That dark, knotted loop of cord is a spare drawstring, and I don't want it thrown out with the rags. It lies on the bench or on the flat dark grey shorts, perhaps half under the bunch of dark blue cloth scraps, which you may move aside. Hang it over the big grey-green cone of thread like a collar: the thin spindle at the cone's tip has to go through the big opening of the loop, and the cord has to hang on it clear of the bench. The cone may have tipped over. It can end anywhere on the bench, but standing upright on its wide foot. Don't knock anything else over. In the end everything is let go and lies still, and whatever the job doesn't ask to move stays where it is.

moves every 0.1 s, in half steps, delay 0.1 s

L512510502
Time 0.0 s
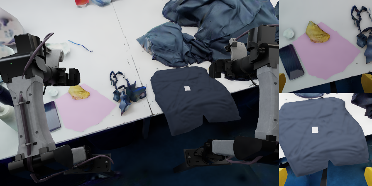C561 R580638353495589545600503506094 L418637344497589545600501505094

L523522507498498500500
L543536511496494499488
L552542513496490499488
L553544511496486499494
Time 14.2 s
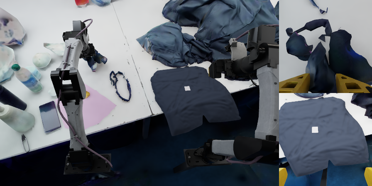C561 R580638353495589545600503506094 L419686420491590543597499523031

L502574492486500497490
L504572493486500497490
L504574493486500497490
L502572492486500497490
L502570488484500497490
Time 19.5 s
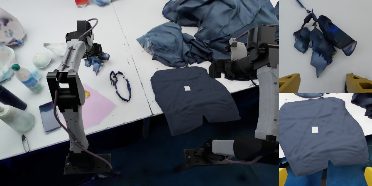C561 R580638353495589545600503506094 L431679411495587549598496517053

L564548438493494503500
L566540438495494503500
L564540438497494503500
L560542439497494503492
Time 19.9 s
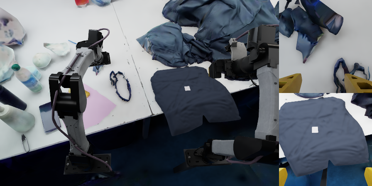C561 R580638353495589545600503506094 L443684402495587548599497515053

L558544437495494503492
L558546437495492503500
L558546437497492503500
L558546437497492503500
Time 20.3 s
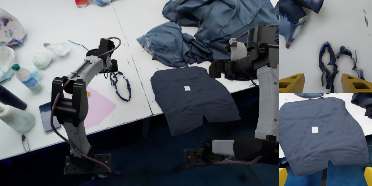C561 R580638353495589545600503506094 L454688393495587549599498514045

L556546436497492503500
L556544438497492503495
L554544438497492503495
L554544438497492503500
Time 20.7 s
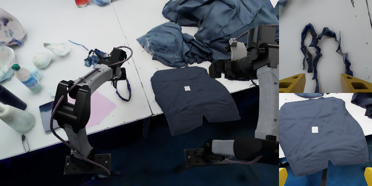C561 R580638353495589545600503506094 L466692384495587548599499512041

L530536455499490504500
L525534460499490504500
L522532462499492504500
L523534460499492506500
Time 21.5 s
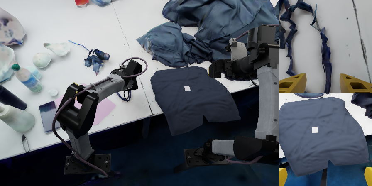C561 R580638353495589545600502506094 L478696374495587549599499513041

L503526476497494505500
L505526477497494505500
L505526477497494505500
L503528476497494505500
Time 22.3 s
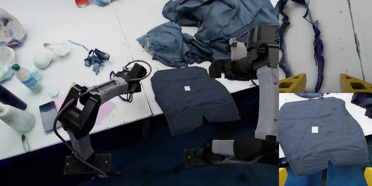C561 R580638353495589545600502506094 L481697372495587549599499513041

L491524486497496505500
L491524486497496505500
L492520490497496505500
L495514495
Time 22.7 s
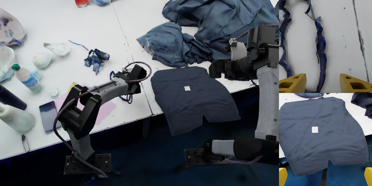C561 R580638353495589545600502506094 L480698370493587549599500515041

L497512497
L499512496
L499512496
L500510498
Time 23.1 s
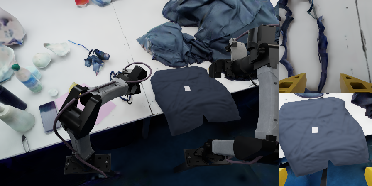C561 R580638353495589545600502506094 L480699370492587549599501516041

L498510498
L500508500
L500508500
L500504500
hold
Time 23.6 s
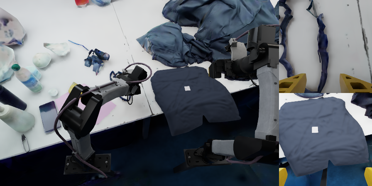C561 R580638353495589545600502506094 L480700370491587548599502516041

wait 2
L500514510
L498528518
L497526516
L496526509
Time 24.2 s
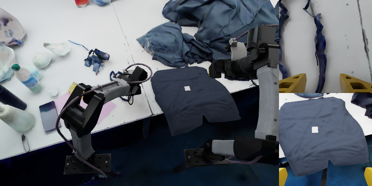C561 R580638353495589545600502506094 L481703371491587548599502516041

L496524511500500498500
L492530510
L489532506
L491528504
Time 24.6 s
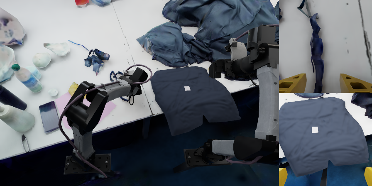C561 R580638353495589545600502506094 L481707373491587549599501516041

L493516503
L494516501
L494518501
L492524500
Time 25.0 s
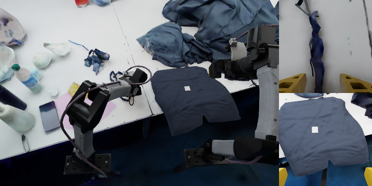C561 R580638353495589545600502506094 L481709373491587549599500517041

L492522498
L492516498
L494508499
L494506501
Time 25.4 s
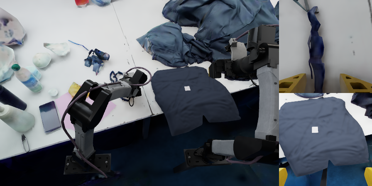C561 R580638353495589545600502506094 L481711373491587549599501517041

L494506501
L494506501
L496504499
hold
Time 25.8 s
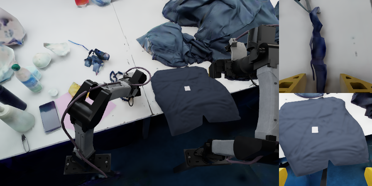C561 R580638353495589545600502506094 L480711373491587549599501516041

hold
L502502498498500498460
L500500500500500498460
L500500500500500500485
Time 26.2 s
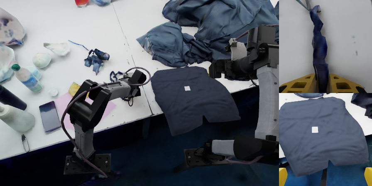C561 R580638353495589545600502506094 L480711373492587548599501516009

L500500500500500500492
L500500500500500500492
L500500500500500500492
hold
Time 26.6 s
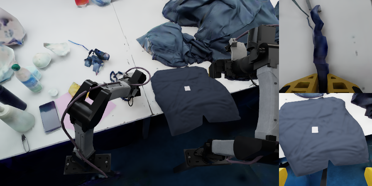C561 R580638353495589545600502506094 L480711373492587548599501516009

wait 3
L500494500
L500488500
L500470500
L498452500
L488424498502496498492
L484396499507490495492
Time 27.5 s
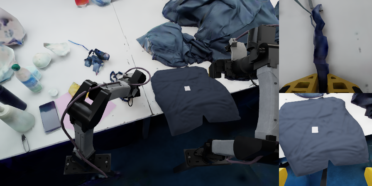C561 R580638353495589545600502506094 L478711370488589543599505516010

L469366500514482493492
L457348499519476490492
L443340498521468490492
L436340495522464490492
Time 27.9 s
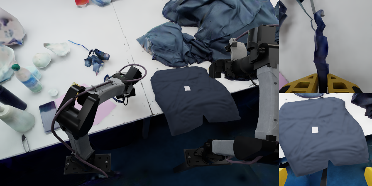C561 R580638353495589545600502506094 L469697364485591539597507523010

L430344493524462493492
L422348490524460495492
L415352488525458497492
L409356487525458497492
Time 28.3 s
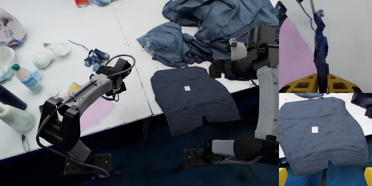C561 R580638353495589545600502506094 L456680358479591536591505540010

L403362484525458499492
L400364481525458499492
L396372478522456501492
L393378475522456503492
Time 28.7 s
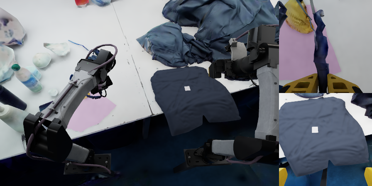C561 R580638353495589545600502506094 L441665353472590532581504559010

L400392479522460503492
L410404479522464505492
L417412478520468504492
L415420476517468506492
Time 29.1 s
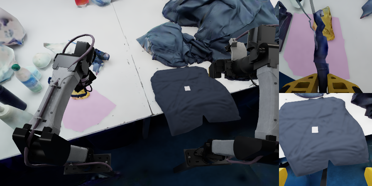C561 R580638353495589545600502506094 L426655349467590528568502573010

L413424475517468506492
L414426474515470507492
L443438480515480507492
L443444482513482507492
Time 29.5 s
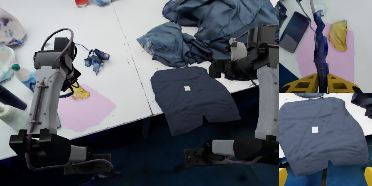C561 R580638353495589545600502506094 L413650346462589524554500584010

L431448477511478506492
L416444474511472506492
L415454476509472506492
L416464480507474506492
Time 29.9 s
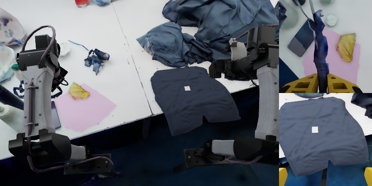C561 R580638353495589545600502506094 L400646342458588521540498591010

L416472482505474505492
L417476485505474505492
L417478486507474506492
L414478490509474506492
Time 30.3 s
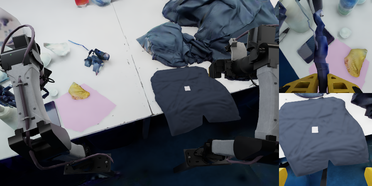C561 R580638353495589545600502506094 L386647338456589512524500597010

L414484492509474506492
L416488492509474508492
L420492493507476508492
L443484498507484508492
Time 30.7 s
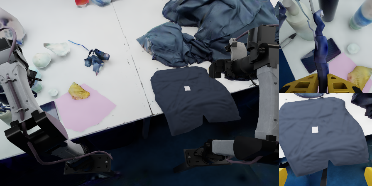C561 R580638353495589545600502506094 L372650336455589505509499600010

L449482499507484508492
L453480500508484510492
L451480502508484510492
L457482499508484510492
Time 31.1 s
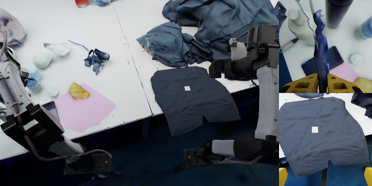C561 R580638353495589545600502506094 L365653336455589501502500600010

L463478500508486510492
L467474501508488510492
L475470503508490510492
L477472503508490510492
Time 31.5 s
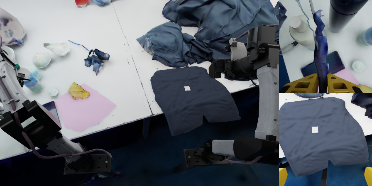C561 R580638353495589545600502506094 L361655335456590499498500600010

L477472503508490510492
L475474503508490512492
L473474502508490512492
L477474501506490509492
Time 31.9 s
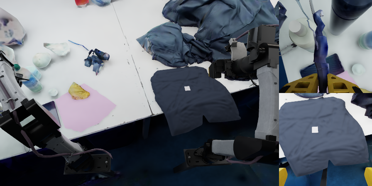C561 R580638353495589545600502506094 L359656335455589499496499600010

L482472500506490509492
L485470503506492509492
L487466501506494511492
L487466501506494511492
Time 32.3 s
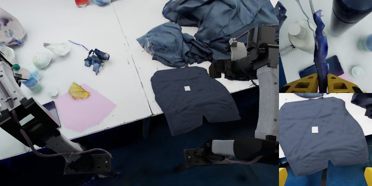C561 R580638353495589545600502506094 L358656335455590498494499600010

L490468500506494511492
L492472498504496509492
L495480497503496507492
L495484497501498506492
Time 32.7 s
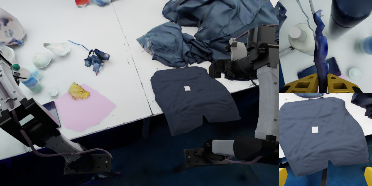C561 R580638353495589545600502506094 L357653336453588500492496600010

L499490496
L501494496
L502494498
L502496498
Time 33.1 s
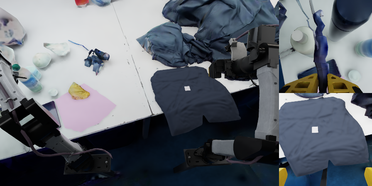C561 R580638353495589545600502506094 L356653335452587499492497600010

L502496500
L502496500
L502496500
L502496500
L502496500
L502496500
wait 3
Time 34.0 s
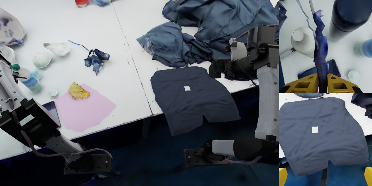C561 R580638353495589545600502506094 L356652335451587499492496600010

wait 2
L495514495508504500492
L490528490518510504492
L497556485524510501492
L509582486526512495492
L516578493515512489492
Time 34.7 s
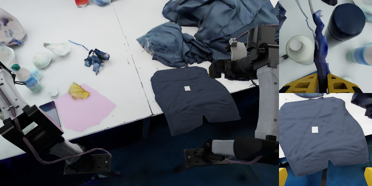C561 R580638353495589545600502506094 L352654334443581514494479598010

L520578494515510487492
L515570495519508490492
L518558494516508491492
L519548486510508490492
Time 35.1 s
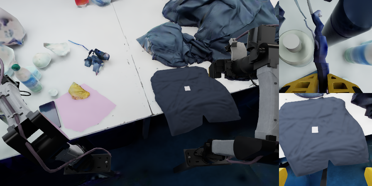C561 R580638353495589545600502506094 L353662333443579522495470595010

L518540483510508490492
L516538481508506491492
L515538487506508491492
L514542493504508493492
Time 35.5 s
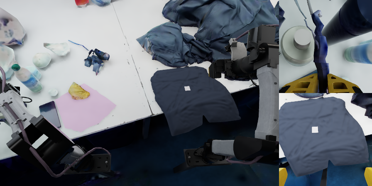C561 R580638353495589545600502506094 L354663330443578527495465593010

L514544493502508492492
L513546495500506490492
L513546499500506490492
L511544498500506492492
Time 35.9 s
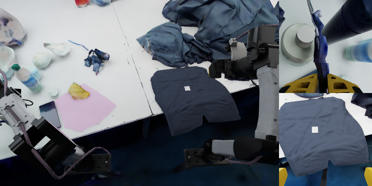C561 R580638353495589545600502506094 L354665329444577529496463593010

L511540498498506491492
L511534498498506491492
L511530498498504491492
L511530498498504491492
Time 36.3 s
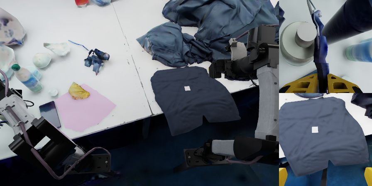C561 R580638353495589545600502506094 L354666329444577529496463593010

L511530498498504491492
L508528500499504494492
L504520499499504496492
L502512498
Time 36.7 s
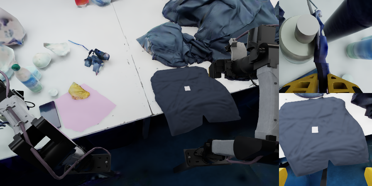C561 R580638353495589545600502506094 L355669329446579530497463593010

L502508500
L500508500
L500506500
L500506500
L500506500
L500506500
L500504500
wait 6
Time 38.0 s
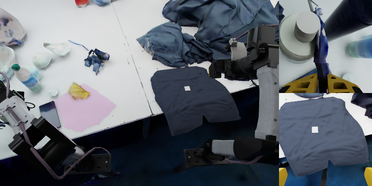C561 R580638353495589545600502506094 L355670329447579530498463593010

hold
hold
hold
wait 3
L500500500500498500519
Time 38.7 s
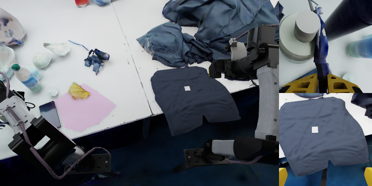C561 R580638353495589545600502506094 L355670329447579530498463593010

L500500500500498500519
L500498500500500500513
hold
hold
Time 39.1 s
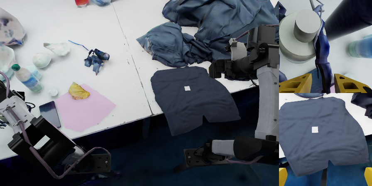C561 R580638353495589545600502506094 L355670329447579530498463593027

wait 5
L507480495
L514466493
L521438490
L522406490506500509500
